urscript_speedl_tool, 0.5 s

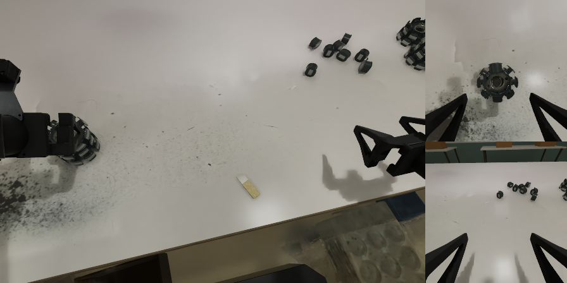R 333 348 225, -20 38 90, 98 0 22, 99. L -301 344 205, -7 84 53, 100 5 5, 99. Camera 460, 1 88 48, 100 -1 0

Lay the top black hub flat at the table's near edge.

speedl(in_tool([0.000, 0.000, 0.000, 0.00, 0.00, 0.00]), a=5) # right
rq_move(3) # right
speedl(in_tool([-0.002, -0.006, 0.038, 0.00, 0.00, 0.00]), a=5) # left
rq_move(2) # left
